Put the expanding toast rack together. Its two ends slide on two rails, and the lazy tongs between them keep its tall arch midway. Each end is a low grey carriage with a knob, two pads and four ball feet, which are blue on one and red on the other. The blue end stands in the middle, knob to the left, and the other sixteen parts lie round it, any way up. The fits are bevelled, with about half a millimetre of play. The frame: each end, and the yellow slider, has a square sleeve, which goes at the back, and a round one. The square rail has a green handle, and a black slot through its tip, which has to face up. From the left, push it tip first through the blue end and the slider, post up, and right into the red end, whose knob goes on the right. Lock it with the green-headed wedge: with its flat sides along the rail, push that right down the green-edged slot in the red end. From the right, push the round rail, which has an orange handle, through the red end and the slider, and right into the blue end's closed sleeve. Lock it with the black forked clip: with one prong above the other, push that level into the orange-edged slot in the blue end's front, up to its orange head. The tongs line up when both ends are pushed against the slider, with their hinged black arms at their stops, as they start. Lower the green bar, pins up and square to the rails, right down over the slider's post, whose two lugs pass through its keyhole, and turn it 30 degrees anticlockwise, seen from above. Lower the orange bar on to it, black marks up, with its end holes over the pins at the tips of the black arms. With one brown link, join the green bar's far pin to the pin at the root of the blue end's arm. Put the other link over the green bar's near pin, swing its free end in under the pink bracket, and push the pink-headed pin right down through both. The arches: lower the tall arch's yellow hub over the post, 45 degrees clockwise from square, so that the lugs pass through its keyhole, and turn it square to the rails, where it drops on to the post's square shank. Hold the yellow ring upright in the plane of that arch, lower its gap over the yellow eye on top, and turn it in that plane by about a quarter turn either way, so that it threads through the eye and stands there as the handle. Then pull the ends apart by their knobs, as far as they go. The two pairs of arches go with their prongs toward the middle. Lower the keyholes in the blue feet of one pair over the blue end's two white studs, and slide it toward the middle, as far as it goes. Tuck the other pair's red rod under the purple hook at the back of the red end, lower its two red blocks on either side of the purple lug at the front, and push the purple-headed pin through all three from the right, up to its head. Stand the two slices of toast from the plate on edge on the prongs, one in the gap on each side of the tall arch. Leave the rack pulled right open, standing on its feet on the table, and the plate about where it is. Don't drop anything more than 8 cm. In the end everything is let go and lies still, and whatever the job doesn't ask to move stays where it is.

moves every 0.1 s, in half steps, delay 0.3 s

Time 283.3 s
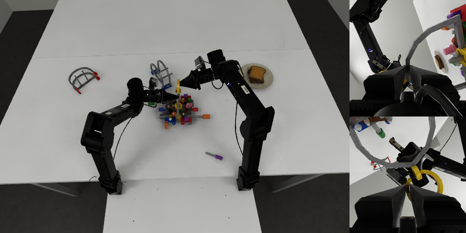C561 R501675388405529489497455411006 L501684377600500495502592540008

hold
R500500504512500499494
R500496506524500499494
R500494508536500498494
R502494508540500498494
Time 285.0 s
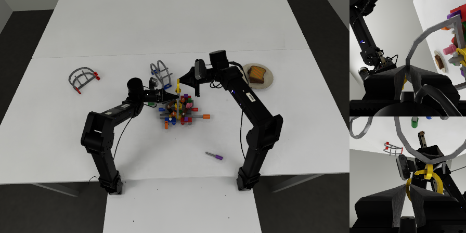C561 R501671390406534509496514401006 L501684377600500496502592540008

R502500500512500499494
R502496500526500499494
R500492500536500498494
R500490502542502498494
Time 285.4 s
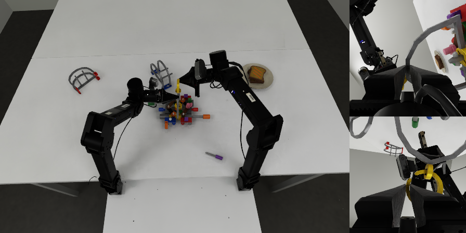C561 R501671390406533510496519402006 L501684377600500496502592540008

R502490502546502498494
R502490504546502496494
R502490506546502496494
R500490502546502498494
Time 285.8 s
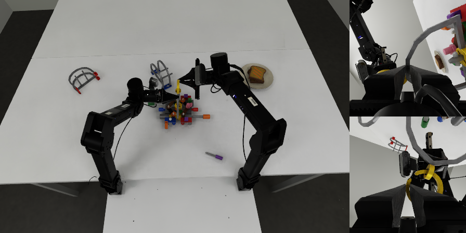C561 R501669389406530518497544410006 L501684377600500496502592540008

R500492500542502498494
R502492502538502498494
R502496504524502497494
R502498506510502498494
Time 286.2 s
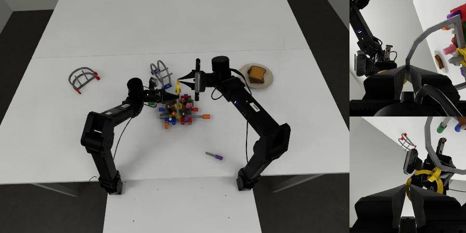C561 R501667388407525526498567426006 L501684377600500496502592540008

hold
hold
hold
R502502500500502500514
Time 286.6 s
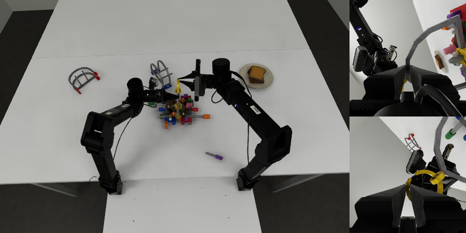C561 R501667388407524528498573431006 L501684377600500496502592540008

R502502500500502500513
R500500500500500500510
R498496498
R498496498
hold
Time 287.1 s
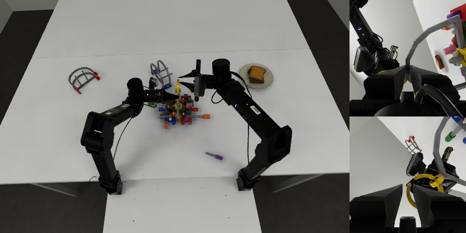C561 R502667389408525530497573431018 L501684377600500495502591540008

hold
R514496495 L500500500498500500514
R528494491 L500500500498500500510
R520494491 L500500500498500500507
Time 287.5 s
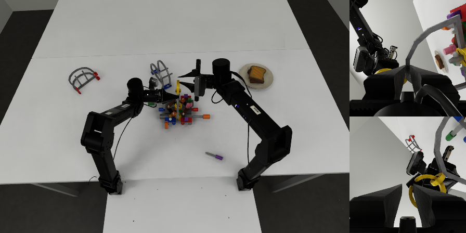C561 R501667389407524529497573432019 L501684377600500495502591540008

R520496491 L488504501
R520498491 L478504501
R521496489 L476504501
R514498495 L484504501
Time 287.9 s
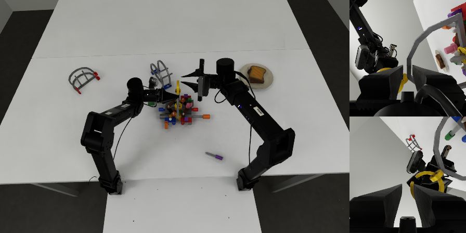C561 R506666387407524529497573432019 L500683377600499495503591541017

R506502496 L488504499
R502502496 L486504497
L482504499
L482504499
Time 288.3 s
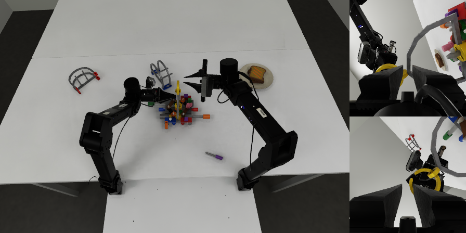C561 R508665387407524529498573432019 L497683377600499496503591541017

L482504501
L488502499
L494504500
L498504498
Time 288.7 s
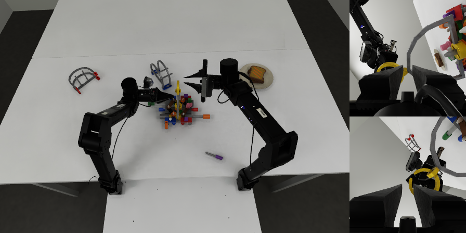C561 R508665386407524528498573432019 L494683378600499496503591541017

L498504500
L498504500
L498504500
L498504500
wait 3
R504524506490504496500 L500504510488496503500
R509548514481508489500 L499506522476492505500
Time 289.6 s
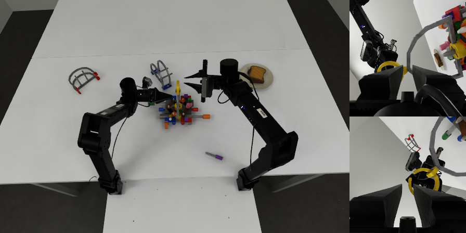C561 R508665386407524528498573432019 L493683377600499496502592540017

R515568519471510485500 L497506530466488506500
R519576519469512482500 L496508536462486506500
R521574515471510483500 L496512536458486508500
R523572511471510481500 L494514534458486508500
R526572507469510480505 L493516530458486508500
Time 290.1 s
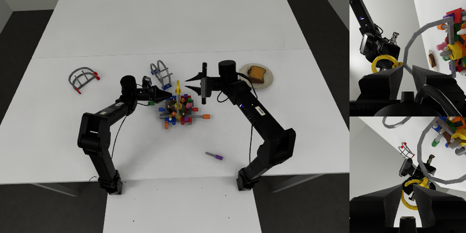C561 R510677388411538527500559419019 L493684382600503502497598519017

R526572503469510480505 L493518530458486508500
R528572497469508480505 L493518526457484510505
R528572493469508480500 L491520524457484510505
R531570489469508480500 L489520521459486510500
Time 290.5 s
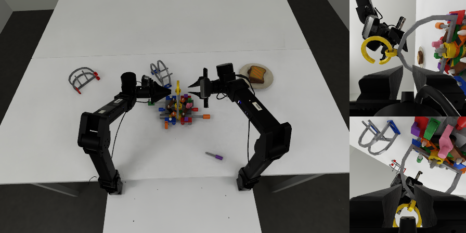C561 R514689389417551524501544410023 L491687387599509508492600495017

R531568485467506478500 L489520519459486510500
R533566482467506478500 L489522515459486510500
R535566476465506478500 L487522513457484510500
R533558474467504480505 L485522511457484510500
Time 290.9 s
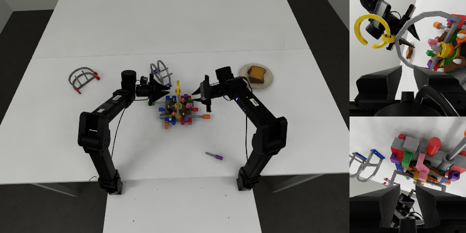C561 R520702387426565515501524403025 L490690391597518514487594468021

R531550473471502483500 L486522509459484512500
R519528483483502489500 L484524505459486512500
R508512492492500494500 L484524501457486512500
L482522497457486512505
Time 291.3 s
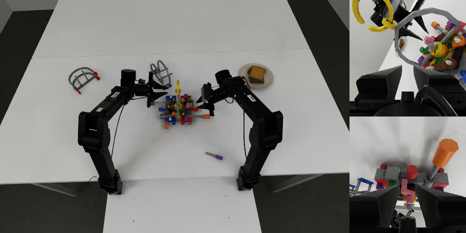C561 R526713381435576501499501400030 L487693393594529517486580441021

L482522495457484512505
R502504502 L480520491459484512500
R502504502 L481520489457486514500
L479520485457486514500
